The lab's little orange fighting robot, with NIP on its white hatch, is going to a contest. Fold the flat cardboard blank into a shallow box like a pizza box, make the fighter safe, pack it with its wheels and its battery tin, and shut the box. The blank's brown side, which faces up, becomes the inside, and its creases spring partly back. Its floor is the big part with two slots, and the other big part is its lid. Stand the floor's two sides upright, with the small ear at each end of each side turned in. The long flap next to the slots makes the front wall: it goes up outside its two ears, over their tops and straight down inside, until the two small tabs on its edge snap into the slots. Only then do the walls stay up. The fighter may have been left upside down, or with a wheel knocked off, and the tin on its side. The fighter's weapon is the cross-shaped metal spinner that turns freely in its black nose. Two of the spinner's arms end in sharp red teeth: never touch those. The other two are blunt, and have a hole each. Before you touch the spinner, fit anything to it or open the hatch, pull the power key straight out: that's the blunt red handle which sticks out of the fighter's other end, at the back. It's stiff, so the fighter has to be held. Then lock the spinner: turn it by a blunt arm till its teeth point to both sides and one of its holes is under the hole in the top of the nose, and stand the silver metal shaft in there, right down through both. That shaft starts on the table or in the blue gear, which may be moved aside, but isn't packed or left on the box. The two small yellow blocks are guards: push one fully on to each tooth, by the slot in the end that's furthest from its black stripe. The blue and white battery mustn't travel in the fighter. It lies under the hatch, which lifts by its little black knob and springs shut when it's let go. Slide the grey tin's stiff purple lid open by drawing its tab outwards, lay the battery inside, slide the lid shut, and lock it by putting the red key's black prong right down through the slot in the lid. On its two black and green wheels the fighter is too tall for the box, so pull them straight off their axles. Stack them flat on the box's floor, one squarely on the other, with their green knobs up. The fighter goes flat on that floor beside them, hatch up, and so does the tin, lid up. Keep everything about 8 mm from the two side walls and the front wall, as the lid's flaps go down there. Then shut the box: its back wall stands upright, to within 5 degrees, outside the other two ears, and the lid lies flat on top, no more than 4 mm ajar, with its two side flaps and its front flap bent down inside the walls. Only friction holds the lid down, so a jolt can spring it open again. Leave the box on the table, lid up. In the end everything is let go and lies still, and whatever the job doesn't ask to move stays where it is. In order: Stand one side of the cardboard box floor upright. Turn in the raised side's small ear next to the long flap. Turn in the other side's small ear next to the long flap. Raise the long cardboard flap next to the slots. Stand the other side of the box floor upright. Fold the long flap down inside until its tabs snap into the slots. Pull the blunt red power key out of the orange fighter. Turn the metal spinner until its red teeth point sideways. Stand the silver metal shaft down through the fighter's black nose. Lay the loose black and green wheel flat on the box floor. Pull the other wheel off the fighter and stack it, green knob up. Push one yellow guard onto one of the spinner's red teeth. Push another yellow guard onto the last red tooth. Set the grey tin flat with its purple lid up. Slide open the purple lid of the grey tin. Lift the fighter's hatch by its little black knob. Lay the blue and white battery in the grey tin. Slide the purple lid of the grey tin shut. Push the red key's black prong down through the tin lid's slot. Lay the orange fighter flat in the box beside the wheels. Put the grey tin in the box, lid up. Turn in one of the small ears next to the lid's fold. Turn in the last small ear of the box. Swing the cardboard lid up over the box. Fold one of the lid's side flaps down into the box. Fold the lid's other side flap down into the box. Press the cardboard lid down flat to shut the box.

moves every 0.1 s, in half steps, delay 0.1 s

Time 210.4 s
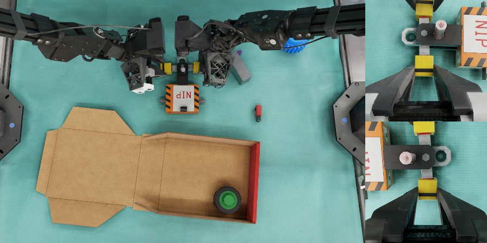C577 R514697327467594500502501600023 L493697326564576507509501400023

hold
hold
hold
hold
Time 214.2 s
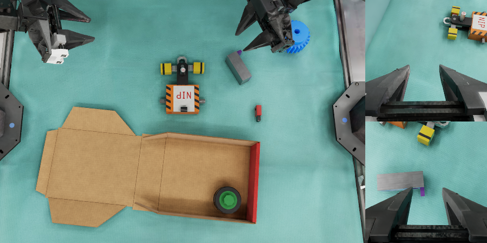C577 R538684338442577475459499591039 L454664336578558523527503404040

R527516500491492506500 L476508505496496499500
R526514499489494504500 L478510503494496501500
R522514497489494504500 L480510503494496501500
R521514498492492504500 L482510504494496501500
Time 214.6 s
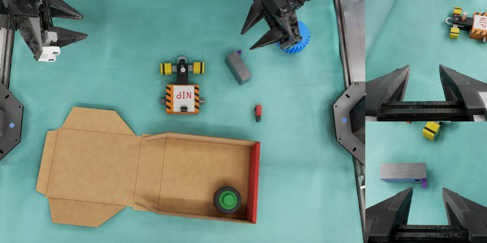C577 R542684340440574469454499589039 L451663336579556525528503404040

R520512500492492504500 L482510504494496501500
R516510499492494504500 L485512504494496501500
R511510498493498502500 L490516500494496501500
R507508498 L494516498493498502500
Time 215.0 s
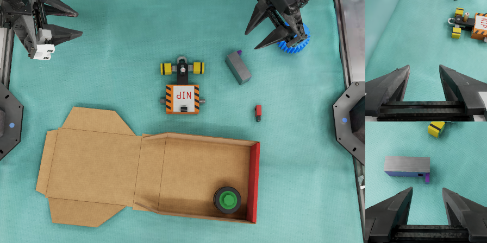C577 R544685340440572466450499587039 L449662337579555526529503404040

R504508495 L496516499495498504500
R504508495 L496516499495498504500
R504508495 L496516502495498504500
R502508497 L497516500493498502500
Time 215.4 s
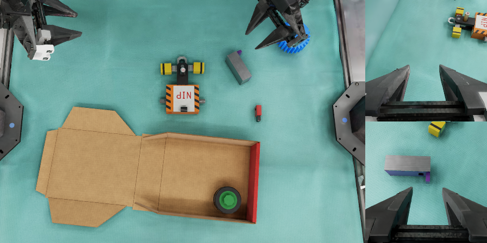C577 R545685340440571465450500586039 L449662337579556526530503404040

R502504497 L497512500
R502504497 L497506500
hold
hold
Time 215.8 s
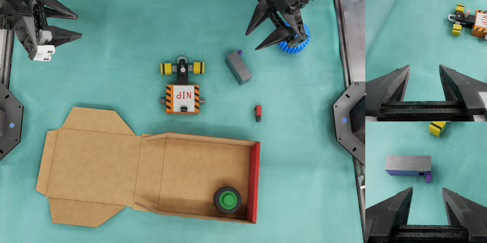C577 R545686340439571464450501587039 L448664337578557525530501405040

hold
hold
R492518494500500500487
R484532491500500500487
R479536487498500499492
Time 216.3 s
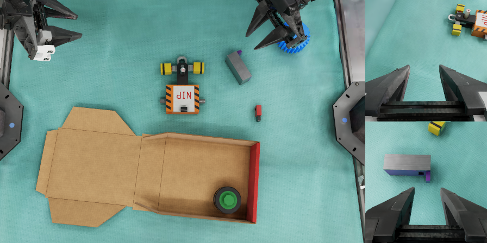C577 R544687340439571465451501587030 L448664337578557525530500405040

R481530486
R482524484
R483518485
R485516487
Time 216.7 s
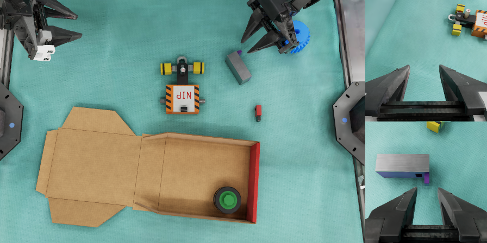C577 R542692339439571465451502587026 L448664337578557525531500405040

R488512486
R488510486
R487510488
R485512487
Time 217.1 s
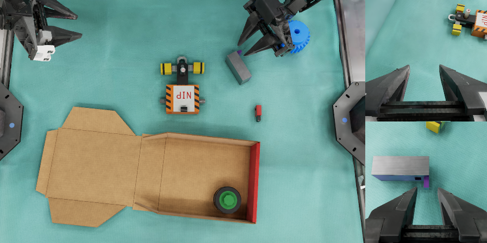C577 R540694338439571465452502588026 L448664337578557525531500405040

R489510487
R493504490
R496502492
R495500494
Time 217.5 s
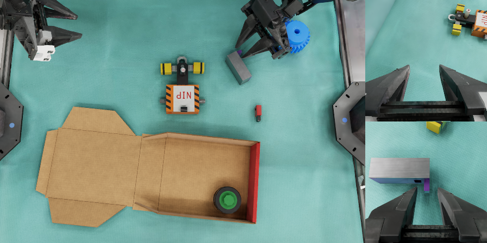C577 R539696337439571465451502587026 L448664337578557525531500405040

R496500492
R496500492
R496498495
R498500496
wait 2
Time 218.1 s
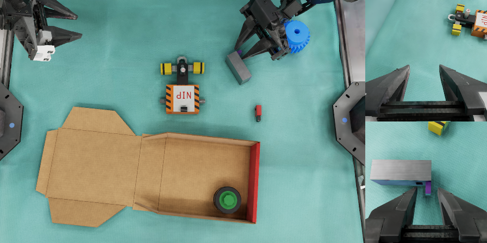C577 R539696337439571464451502587026 L448664337578557525530500405040

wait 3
R500500500500500500473
R500500500500500500473
R500500500500500500487
R500500500500500500494
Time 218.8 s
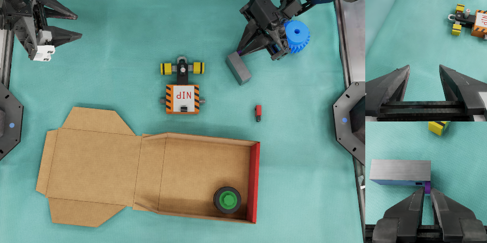C577 R539696337439571464451502587006 L448664337578557525530500405040

R500498500502500501494
R500500500500500500494
R501500498
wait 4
R498462499
R496424502501498498494
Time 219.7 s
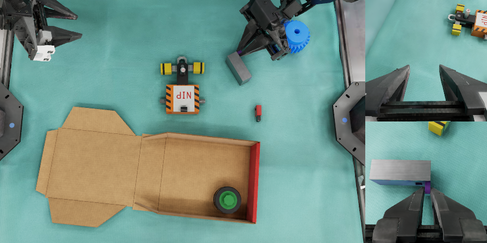C577 R539696336440571464451502587006 L448664337578557525530500405040

R478418503508484493494
R461430509517470487494
R451452509522462484494
R448462509522460484494
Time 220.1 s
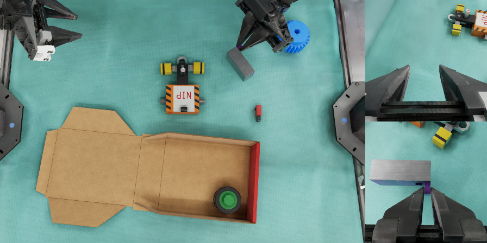C577 R536686336449576460442504581007 L448664337578557525530500405040

R446470512523462482494
R447480515521466481494
R446486512524466481494
R445488514526466482494
